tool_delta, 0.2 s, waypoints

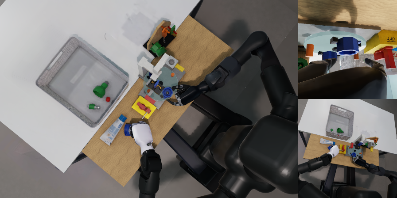R 105 1267 160, -71 65 27, -40 -5 -92, 55, tips -31 88 162, -35 159 176, -32 94 110, -52 98 108, -68 101 103. L -47 1304 -9, -38 92 1, 1 -1 100, 49, tips -7 104 161, -6 175 166, 9 105 109, 27 109 111, 48 115 108. Camera 1351, 0 99 10, 100 0 0

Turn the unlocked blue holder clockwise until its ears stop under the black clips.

R495489503489501487506t500500500i500500500 L500500500500500500498t500500500i500501500l500500500
